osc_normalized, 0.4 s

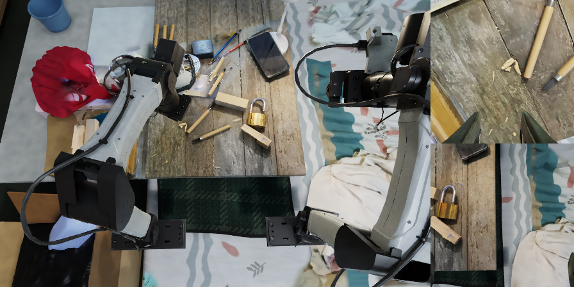R 274 -270 314, 49 -2 -87, -3 -100 1, 98. L 325 138 134, 17 -1 -98, -44 -89 -7, 30. Camera -14 23 824, 33 0 -95, -2 -100 -1

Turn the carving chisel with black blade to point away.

[0.000, 0.000, 0.000, 0.000, 0.000, 0.000, -1.00, 0.061, -0.162, -0.235, 0.023, 0.100, -0.164, 0.39]
